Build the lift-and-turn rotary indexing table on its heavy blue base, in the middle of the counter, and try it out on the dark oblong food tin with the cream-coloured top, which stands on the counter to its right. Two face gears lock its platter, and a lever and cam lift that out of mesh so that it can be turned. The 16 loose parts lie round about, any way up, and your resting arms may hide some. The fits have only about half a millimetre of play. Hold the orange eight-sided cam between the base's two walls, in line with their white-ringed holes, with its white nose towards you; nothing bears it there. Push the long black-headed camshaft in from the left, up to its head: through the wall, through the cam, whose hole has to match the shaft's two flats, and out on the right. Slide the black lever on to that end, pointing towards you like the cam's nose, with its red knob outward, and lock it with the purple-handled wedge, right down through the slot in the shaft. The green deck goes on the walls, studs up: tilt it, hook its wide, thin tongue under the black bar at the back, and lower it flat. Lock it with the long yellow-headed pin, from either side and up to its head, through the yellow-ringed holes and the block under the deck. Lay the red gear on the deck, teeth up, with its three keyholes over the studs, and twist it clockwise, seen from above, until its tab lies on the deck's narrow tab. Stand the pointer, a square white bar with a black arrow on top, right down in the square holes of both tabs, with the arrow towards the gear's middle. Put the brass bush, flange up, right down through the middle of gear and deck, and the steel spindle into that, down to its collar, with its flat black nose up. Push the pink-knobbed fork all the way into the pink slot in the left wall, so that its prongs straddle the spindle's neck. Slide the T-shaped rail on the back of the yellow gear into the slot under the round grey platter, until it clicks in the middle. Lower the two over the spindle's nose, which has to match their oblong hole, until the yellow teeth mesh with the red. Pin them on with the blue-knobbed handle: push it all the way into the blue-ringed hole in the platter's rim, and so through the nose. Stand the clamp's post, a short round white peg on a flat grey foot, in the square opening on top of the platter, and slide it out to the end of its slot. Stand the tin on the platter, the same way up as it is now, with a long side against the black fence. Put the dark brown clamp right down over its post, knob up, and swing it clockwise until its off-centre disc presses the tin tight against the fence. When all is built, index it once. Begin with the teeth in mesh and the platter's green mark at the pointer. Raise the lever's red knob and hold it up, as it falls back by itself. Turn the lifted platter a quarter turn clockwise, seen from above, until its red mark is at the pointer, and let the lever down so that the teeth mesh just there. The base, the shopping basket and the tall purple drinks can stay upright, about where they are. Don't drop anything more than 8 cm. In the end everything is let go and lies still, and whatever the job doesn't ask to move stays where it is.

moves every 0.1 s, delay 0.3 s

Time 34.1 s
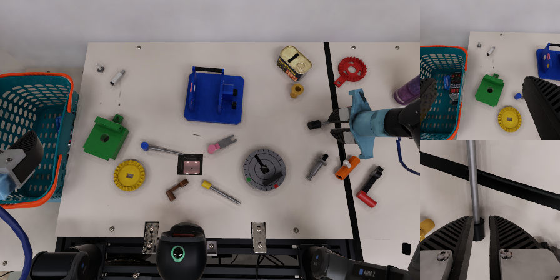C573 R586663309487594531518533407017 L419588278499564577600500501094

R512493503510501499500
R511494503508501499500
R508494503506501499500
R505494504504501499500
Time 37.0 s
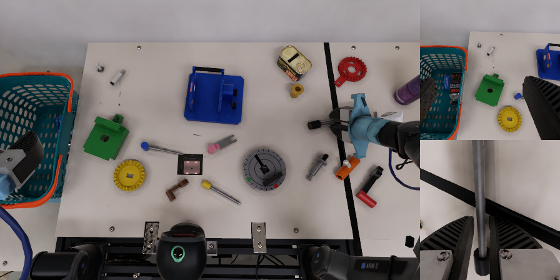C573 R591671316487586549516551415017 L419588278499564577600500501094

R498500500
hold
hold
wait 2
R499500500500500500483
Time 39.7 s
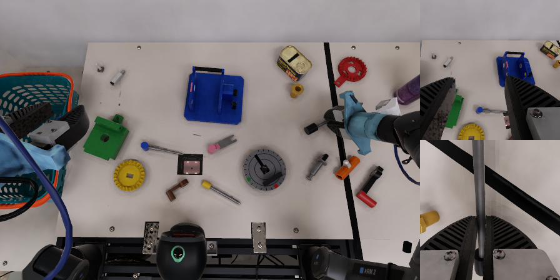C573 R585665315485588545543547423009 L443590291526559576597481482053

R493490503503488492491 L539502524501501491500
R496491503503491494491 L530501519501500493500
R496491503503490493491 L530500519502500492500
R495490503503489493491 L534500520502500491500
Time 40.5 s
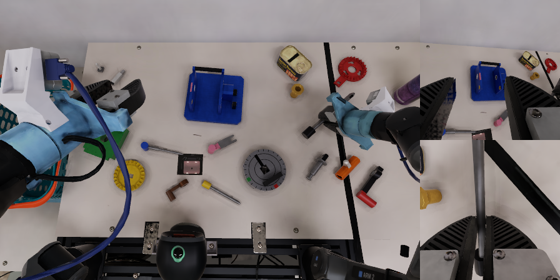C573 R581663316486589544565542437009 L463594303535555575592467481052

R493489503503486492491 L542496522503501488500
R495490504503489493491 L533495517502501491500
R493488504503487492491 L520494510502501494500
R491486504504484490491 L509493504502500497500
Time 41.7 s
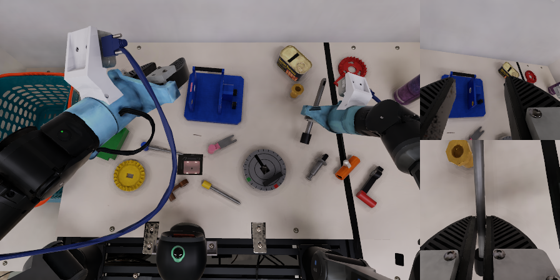C573 R570657316487590542595523480009 L479595313543549576587455480052

R487484505506478487491
R488483505506478487491
R488483505506478487491
R487483505506478487491
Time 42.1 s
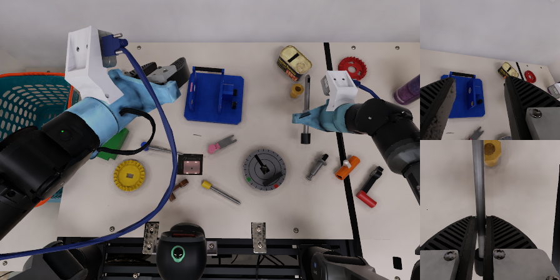C573 R564654317488590541599511505009 L480595313543549576587455480052

R487483506506479487491
R487483506507479487491
R487483506507479487491
R487482506507479487491
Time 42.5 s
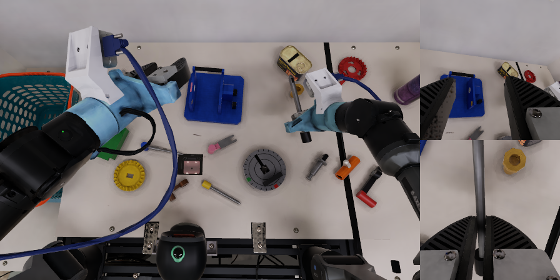C573 R559651317489590541595497530009 L480595312543549576587455480052

R486482506507479487491
R486482506507479487491
R487482506507480488491
R489483506506482489491
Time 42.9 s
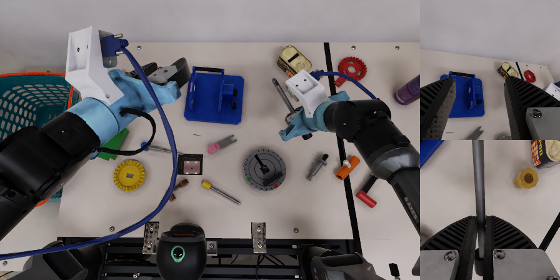C573 R553648317491590542584484552009 L480595312543549576587455480052

R491484506506485491491
R494487506505491494491
R494487506505492495491
R494487506505492495491
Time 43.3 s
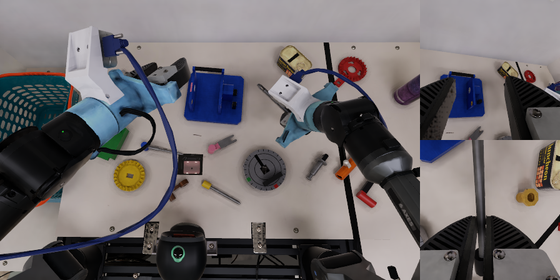C573 R547645316493590544565470570009 L480595312543549576587455480052

R493486506506490494491
R492485507506490494491
R495487507505493496491
R497488507504496498491
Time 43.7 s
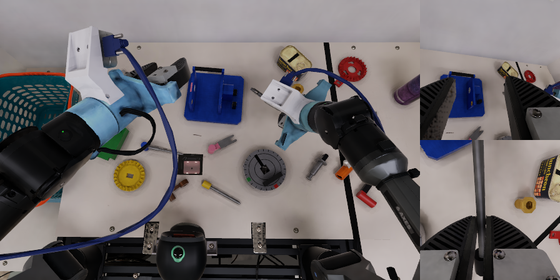C573 R545644316494589544556466575009 L480595312543549576587455480052

R499490506504499500491
R499490506504500500491
R499490506504500501491
R499491506504500501491
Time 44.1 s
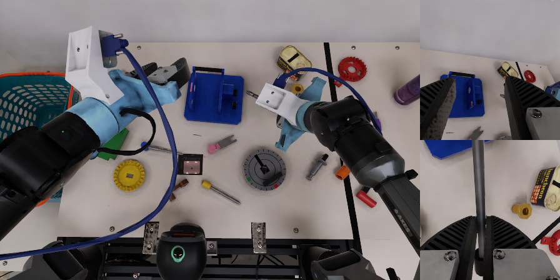C573 R543643316495589546547462579009 L480595312543549576587455480052

R499492506503500501491
R499494505
R499496504
R499498502
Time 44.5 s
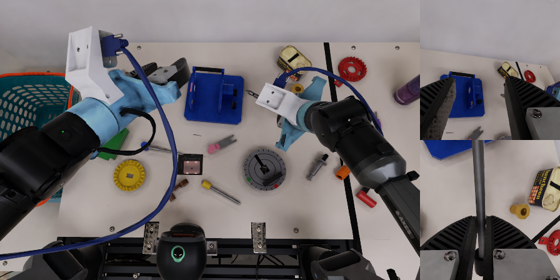C573 R543642316495588546547461579009 L480595312543549576587455480052

hold
hold
R495496501502493496491 L499500500
R489493501504486491491 L499500500500499499500
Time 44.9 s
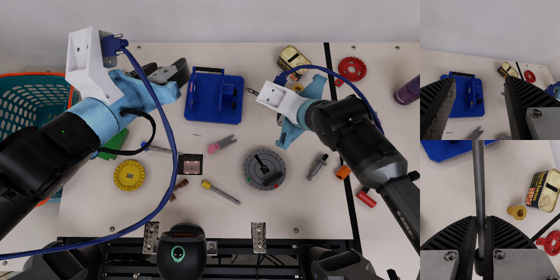C573 R543641317494588548547460579009 L480595312543549576587455480052

R485491501505481488491
R484490500505479486491
R485490500505479486491
R486490500505480485491
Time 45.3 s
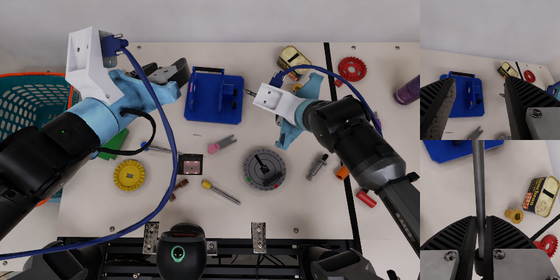C573 R540640317495587549538456581009 L480595312543549576587454480052

R486491499505480485491
R486492498504480484491
R487492498504481484491
R488492497504481483491
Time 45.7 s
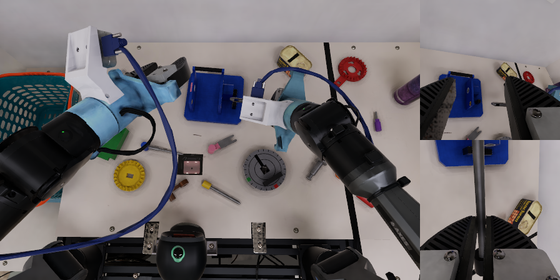C573 R535637317494585553515448584009 L480595312543548576586453481052

R488493497504481483491
R489493497504481483491
R489492498504482483491
R489492498505482482491
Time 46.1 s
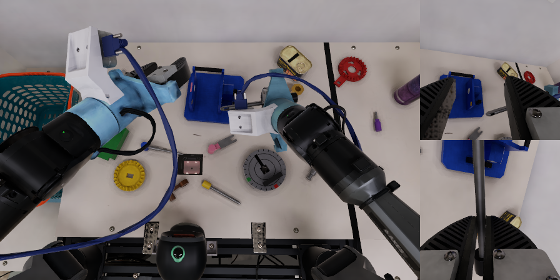C573 R527633316495581558483442580009 L480595313543548576587454480052

R488492498505482482491
R488493498505482482491
R489493498505483482491
R489494498505483481491
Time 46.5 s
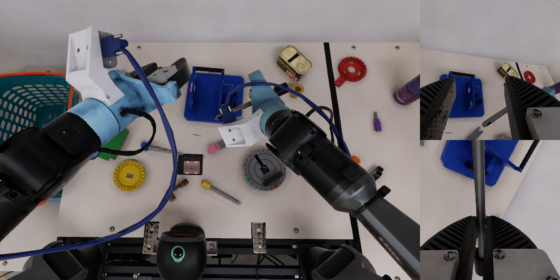C573 R522631315494578562457442569009 L480596312543549576587454480052

R489494499506483480491
R489495499506483480491
R489495500506484480491
R489495500506485480491
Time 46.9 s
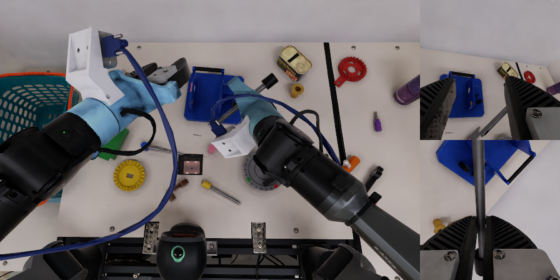C573 R516627314493574567435446553009 L480596312543549576587454481052

R489495500507485479491
R489495500507485479491
R489494500508485479491
R488494501508486479491
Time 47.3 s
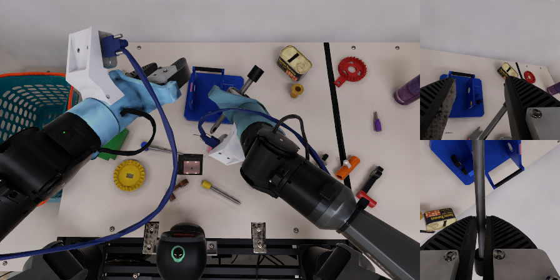C573 R510625313492570571417456534009 L480596312543549576587454481052

R488493501509486478491
R488493501509486478491
R489493501509487478491
R489493501510488478491
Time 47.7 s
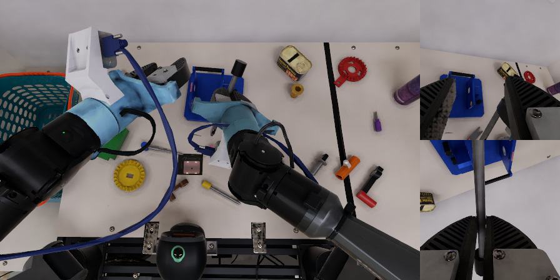C573 R505623312491565576406470514009 L480596312543548576587454480052

R489492502510488477491
R489492502511488477491
R490492502510489478491
R492493502510492481491
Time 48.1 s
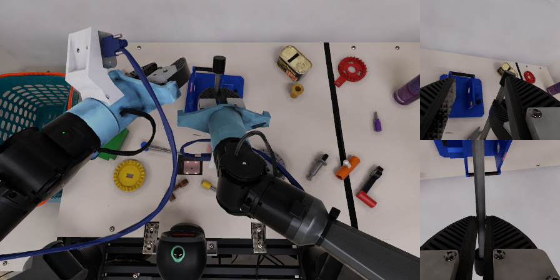C573 R499620311488558580401489494009 L480596312543548576587454480052

R494494503509494483491
R500497503506497488491
R501498503505498489491
R501498503505499489491
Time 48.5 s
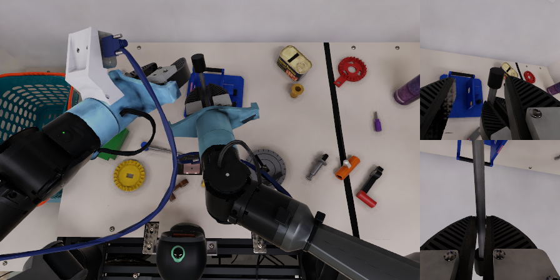C573 R494618311486552584403508479009 L480596312543548576587454480052

R499497502506498488491
R499497502506498488491
R500496503506498488491
R503498503505499491491
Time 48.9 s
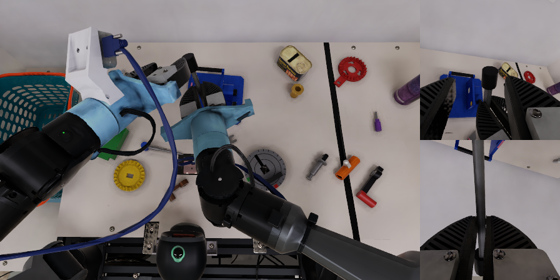C573 R492617311485550586405516475009 L480596312543548576587454480052

R505499503504501493491
R506501503503502495491
R507502502502503495491
R507503503501503495491
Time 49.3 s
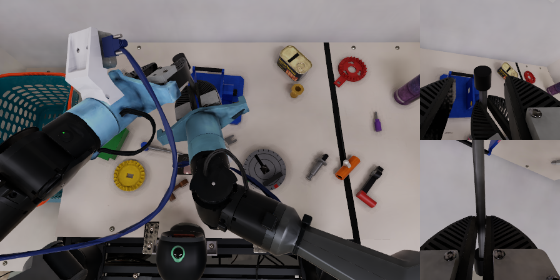C573 R490615311484547587408524470009 L480596312543548576587454480052

R507503503501503495491
R506502502501502496491
R504500502
R502499501
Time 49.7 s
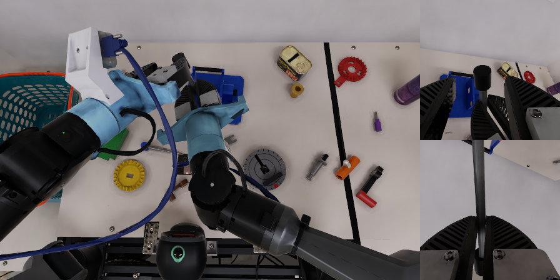C573 R491616311486546587408526471009 L480596312543548576587454480052

hold
hold
hold
hold
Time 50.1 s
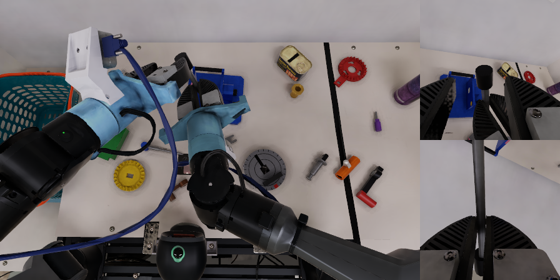C573 R492616312488546588408529472009 L480596312543548576587454480052

L503504509501500500500
L506507515502499499500
L506508517
L506510519
L506509517500499501500
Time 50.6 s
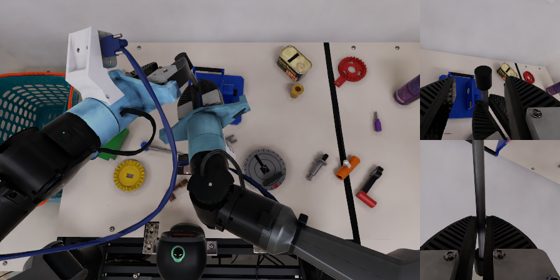C573 R492616312488546588408529472009 L480595313544547577586453480052

L506506516
L506501515501499500500
L505498514
L503498511
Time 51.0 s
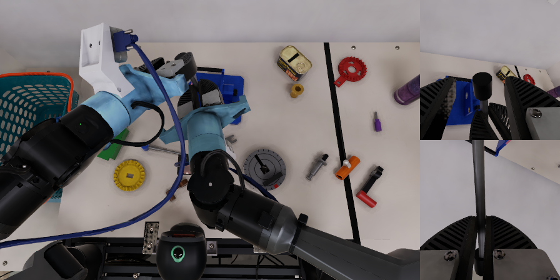C573 R492616312488546588408529472009 L482598317544547577586453480052

L502502507
L502505504500500500500
L502506503
L501508503
